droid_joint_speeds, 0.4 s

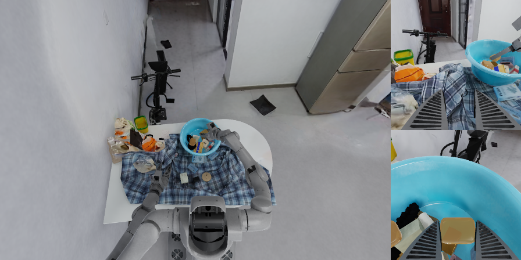R joints -5 -21 -42 -75 36 -55 8, 732 -20 91, 57 41 -72, 58 -81 0, 64. L joints 114 37 -20 -153 -41 23 18, 405 251 172, 89 -13 -44, -14 -99 0, 54. Camera -160 44 1444, 56 0 -83, 0 -100 0

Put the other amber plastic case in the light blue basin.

[-0.01, -0.01, -0.02, 0.04, -0.01, 0.06, 0.04, 0.35, 0.00, 0.00, 0.00, 0.00, 0.00, 0.00, 0.00, 0.54]
